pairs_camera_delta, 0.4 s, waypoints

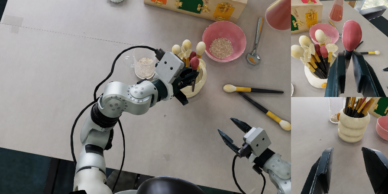R 214 77 789, -64 -60 49, 74 -66 15, 39. L 116 -59 735, 79 -39 48, 60 65 -46, 10. Camera 908, 0 -25 -97

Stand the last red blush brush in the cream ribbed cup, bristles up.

R: position x=+99 y=-42 z=+44 rotation rx=-16.5 ry=+21.4 rz=-4.3 grip=-1 | L: position x=+3 y=-32 z=+10 rotation rx=+6.6 ry=-13.4 rz=-6.7 grip=-10
